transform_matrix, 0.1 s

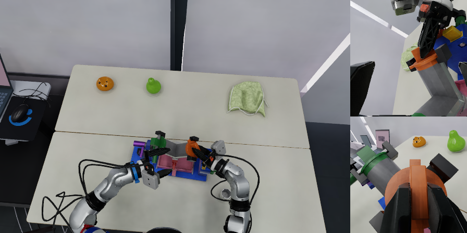R 385 -76 209, 60 79 -14, 71 -61 -35, 13. L 310 16 273, 43 -89 -18, -55 -9 -83, 81. Camera 39 -18 1109, 47 3 -88, 6 -100 0
right matrix: 0.365 0.713 0.599 0.385 -0.112 -0.606 0.788 -0.076 0.924 -0.354 -0.141 0.209; gripper: 0.013
left matrix: -0.720 -0.549 0.425 0.310 -0.453 -0.093 -0.887 0.016 0.526 -0.831 -0.182 0.273; gripper: 0.081

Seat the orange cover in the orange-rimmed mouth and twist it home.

right matrix: 0.396 0.669 0.629 0.385 -0.136 -0.635 0.761 -0.075 0.908 -0.387 -0.160 0.207; gripper: 0.000
left matrix: -0.719 -0.549 0.425 0.310 -0.453 -0.092 -0.887 0.016 0.526 -0.830 -0.183 0.273
